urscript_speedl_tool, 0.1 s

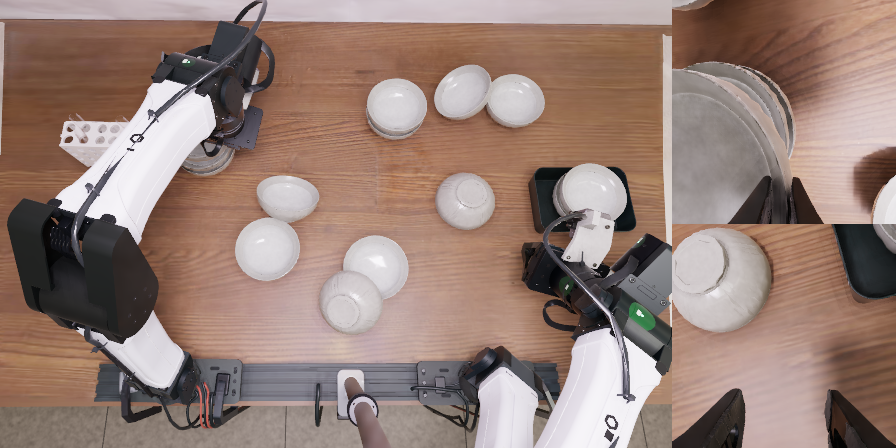R 333 658 143, -3 81 58, 96 18 -22, 39. L -180 649 353, -19 94 28, 96 24 -16, 10. Camera 785, 1 96 28, 100 -1 0

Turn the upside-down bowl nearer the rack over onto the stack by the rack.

speedl(in_tool([-0.044, 0.139, -0.001, -0.56, 0.09, -0.09]), a=5) # right
rq_move(154) # right
speedl(in_tool([-0.004, -0.001, 0.000, 0.00, 0.00, 0.00]), a=5) # left
rq_move(255) # left
